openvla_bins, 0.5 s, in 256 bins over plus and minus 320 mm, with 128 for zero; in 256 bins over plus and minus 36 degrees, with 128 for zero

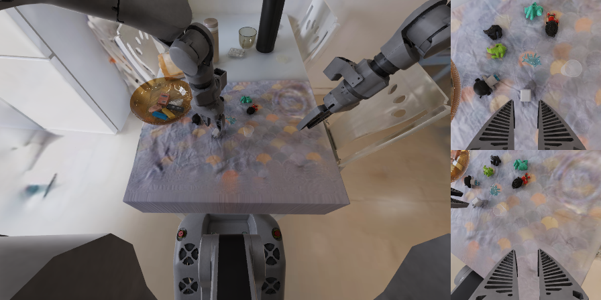R 275 -83 621, -35 45 82, 86 -19 47, 43. L -42 -93 697, 8 37 92, 87 42 -25, 47. Base. Head 0 60. Camera 633, 0 -51 -86

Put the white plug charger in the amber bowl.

128 128 128 128 128 128 94 131 135 146 128 128 128 99 128 128 128 128 128
